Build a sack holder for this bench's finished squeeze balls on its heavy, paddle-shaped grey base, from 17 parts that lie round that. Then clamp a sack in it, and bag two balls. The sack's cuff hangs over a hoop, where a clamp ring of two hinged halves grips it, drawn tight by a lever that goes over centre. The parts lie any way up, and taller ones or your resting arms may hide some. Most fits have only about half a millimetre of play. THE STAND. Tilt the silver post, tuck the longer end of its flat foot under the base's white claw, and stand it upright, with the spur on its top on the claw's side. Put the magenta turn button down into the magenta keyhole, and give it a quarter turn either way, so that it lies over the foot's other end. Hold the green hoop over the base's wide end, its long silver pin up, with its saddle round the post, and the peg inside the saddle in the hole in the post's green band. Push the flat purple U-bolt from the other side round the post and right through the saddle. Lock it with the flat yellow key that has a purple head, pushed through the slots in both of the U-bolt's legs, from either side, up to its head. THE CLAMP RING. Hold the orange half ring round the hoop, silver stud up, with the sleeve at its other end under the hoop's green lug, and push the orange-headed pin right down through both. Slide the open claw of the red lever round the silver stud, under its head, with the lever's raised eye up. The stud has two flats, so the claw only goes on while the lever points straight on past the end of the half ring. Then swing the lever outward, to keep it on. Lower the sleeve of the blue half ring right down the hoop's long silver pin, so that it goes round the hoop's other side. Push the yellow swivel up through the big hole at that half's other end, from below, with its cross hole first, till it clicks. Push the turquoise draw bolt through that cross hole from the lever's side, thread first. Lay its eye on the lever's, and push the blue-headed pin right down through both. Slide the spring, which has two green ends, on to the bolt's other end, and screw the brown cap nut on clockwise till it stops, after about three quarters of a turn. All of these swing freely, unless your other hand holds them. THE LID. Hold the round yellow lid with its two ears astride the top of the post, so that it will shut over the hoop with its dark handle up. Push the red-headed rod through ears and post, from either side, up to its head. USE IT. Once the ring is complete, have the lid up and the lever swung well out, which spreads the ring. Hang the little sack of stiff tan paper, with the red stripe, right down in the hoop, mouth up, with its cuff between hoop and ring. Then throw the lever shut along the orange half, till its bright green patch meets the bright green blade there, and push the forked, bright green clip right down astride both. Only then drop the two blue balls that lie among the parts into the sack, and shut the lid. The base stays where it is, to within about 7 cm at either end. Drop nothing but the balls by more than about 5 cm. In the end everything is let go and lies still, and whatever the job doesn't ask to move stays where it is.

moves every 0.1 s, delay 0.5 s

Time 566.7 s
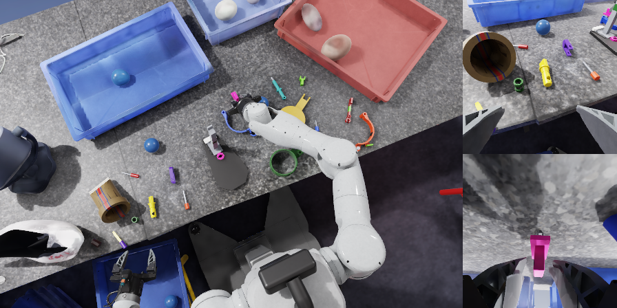C576 R502806388468570564411501454030e581732300 L415787228497559581600497506079e486759139

R500500500500500500491
R500500500500500500491
R500500500500500500491
hold
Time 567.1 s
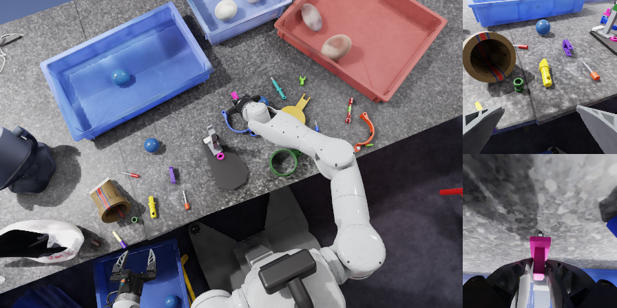C576 R502807389468570564411501454014e580733300 L415787228497559581600497506079e486759139

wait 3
R502480496500497500491
R505461493500495500491
R509459487500489501491
R512471479500483501491
R518481475501482500491
R517481475501482500491
R515482474500482500491
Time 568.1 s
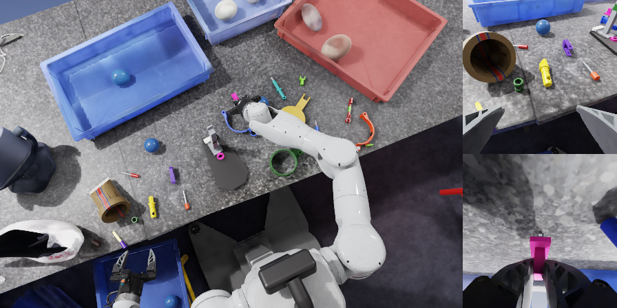C576 R503801387466571562413502451011e586730300 L415787228497559581600497506079e486759139

R514482474500483500491
R511484473500483500491
R509485473501482500491e523494489
R505488472501482500491e519496490
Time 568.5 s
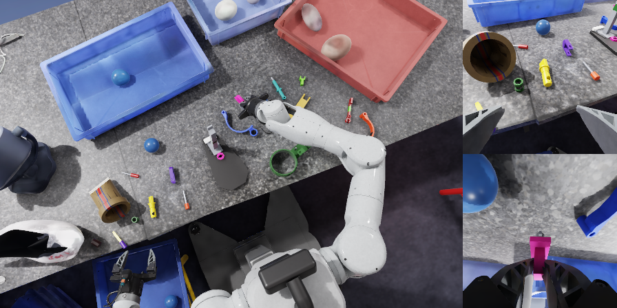C576 R508792376451571551429501430011e601722299 L415787228497559581600497506079e486759139

R503490470500483501491
R497493468500482501491
R494494469500482500491
R490497469500482500491
